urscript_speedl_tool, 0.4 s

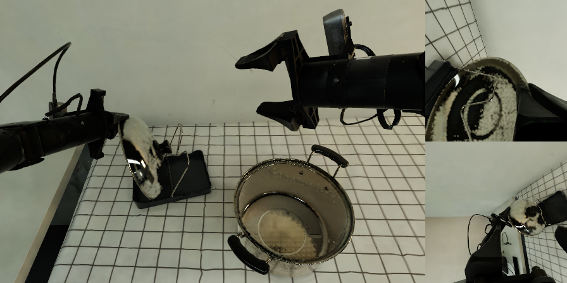R 55 229 323, -76 37 54, 39 92 -9, 80. L -226 379 431, 37 49 79, 22 -87 44, 8. Camera 579, -4 73 68, 100 5 0

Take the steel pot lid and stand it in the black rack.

speedl(in_tool([0.000, 0.000, 0.000, 0.00, 0.00, 0.00]), a=5) # right
rq_move(52) # right
speedl(in_tool([0.004, 0.003, -0.001, 0.00, 0.00, 0.00]), a=5) # left
rq_move(255) # left
